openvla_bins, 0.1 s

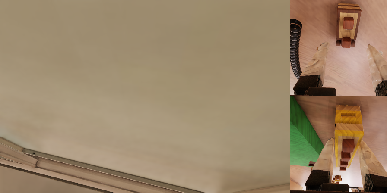R 81 16 1008, 33 44 83, 2 -88 47, 31. L 691 56 972, -1 46 89, -49 -77 40, 48. Camera 952, 0 -46 -89

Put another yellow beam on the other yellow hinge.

128 128 128 129 128 128 0 128 128 128 128 128 128 124
